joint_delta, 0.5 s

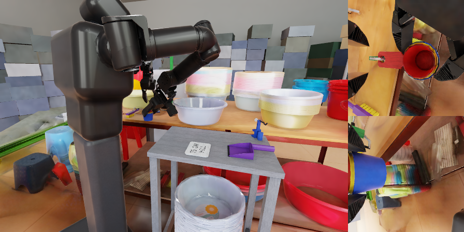R joints -104 -22 122 -111 100 -13 -8, 332 126 77, -8 70 -71, -99 -11 0, 67. L joints -106 51 -111 -134 -17 34 -87, 397 181 141, 22 22 -95, -65 76 2, 43. Camera -275 -706 360, 68 68 -28, 71 -71 0

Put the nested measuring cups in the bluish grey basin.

R500500500500500500500458 L468496496487524507497501
